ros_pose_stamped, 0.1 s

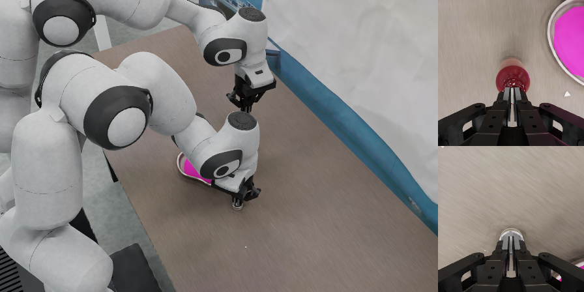R 474 -124 37, -1 0 -100, -57 82 0, 4. L 618 79 159, -1 0 -100, -100 7 1, 4. Camera 91 -727 1105, 31 57 -76, 88 -48 -1
right_pose: {position: {x: 0.4744, y: -0.1240, z: 0.0372}, orientation: {x: 0.299, y: -0.954, z: -0.002, w: 0.002}}
right_gripper: {position: 0.0036}
left_pose: {position: {x: 0.6179, y: 0.0791, z: 0.1592}, orientation: {x: 0.681, y: -0.733, z: -0.002, w: 0.002}}
left_gripper: {position: 0.0036}

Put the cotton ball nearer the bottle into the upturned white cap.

right_pose: {position: {x: 0.4743, y: -0.1241, z: 0.0369}, orientation: {x: 0.298, y: -0.955, z: -0.003, w: 0.002}}
right_gripper: {position: 0.0035}
left_pose: {position: {x: 0.6179, y: 0.0791, z: 0.1592}, orientation: {x: 0.680, y: -0.733, z: -0.001, w: 0.002}}
left_gripper: {position: 0.0418}
